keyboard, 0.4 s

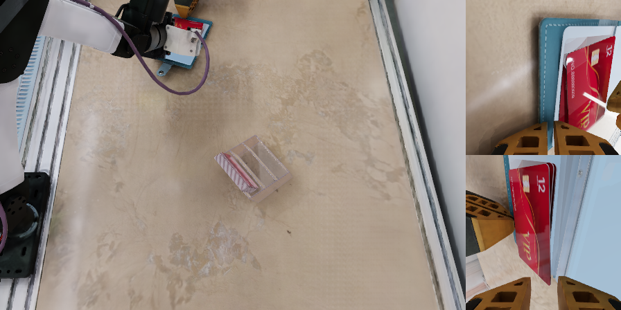R -151 722 675, 14 68 72, -17 73 -66, 17. L -114 740 754, -18 74 -65, -20 -68 -71, 0. Camera 753, 1 90 44, 100 -1 0

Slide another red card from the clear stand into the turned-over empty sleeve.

R> f1 s1
